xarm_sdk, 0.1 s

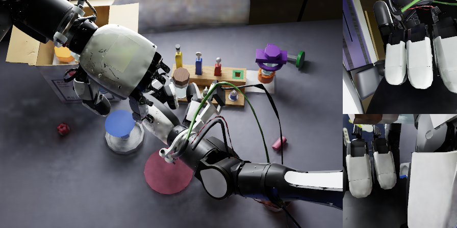R 545 29 70, 72 -17 -67, -30 -95 -7, 26, tips 40 97 68, 43 45 73, 22 73 5, 37 71 -9, 48 71 -25. L 414 114 202, -66 19 -73, -28 -96 0, 41, tips 44 -105 71, 44 -38 74, 22 -72 11, 34 -72 -3, 47 -70 -18. Camera 136 -7 712, 47 7 -88, 1 -100 -8
right.set_servo_cartesian([545.2, 28.5, 69.6, -173.7, -47.4, -21.9])
right.set_gripper_position(239)
right.move_thumb(39.9, 96.7, 67.6)
right.move_index(43.0, 44.9, 72.6)
right.move_middle(22.1, 73.5, 4.7)
right.move_ring(36.7, 71.4, -9.1)
right.move_little(48.3, 70.5, -25.3)
left.set_servo_cartesian([413.6, 114.4, 202.1, 179.8, 43.2, -16.2])
left.set_gripper_position(373)
left.move_thumb(44.1, -104.9, 71.4)
left.move_index(43.8, -38.3, 74.3)
left.move_middle(21.9, -72.3, 10.9)
left.move_ring(34.5, -71.7, -3.3)
left.move_little(47.1, -70.1, -18.2)

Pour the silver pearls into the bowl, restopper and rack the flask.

right.set_servo_cartesian([557.0, 31.5, 67.2, -173.7, -47.2, -22.3])
right.set_gripper_position(163)
right.move_thumb(40.1, 96.9, 67.5)
right.move_index(43.0, 44.6, 72.7)
right.move_little(48.3, 70.5, -25.4)
left.set_servo_cartesian([413.7, 114.2, 202.3, 179.8, 43.2, -16.1])
left.set_gripper_position(428)
left.move_thumb(44.1, -104.2, 71.2)
left.move_index(43.8, -38.4, 74.2)
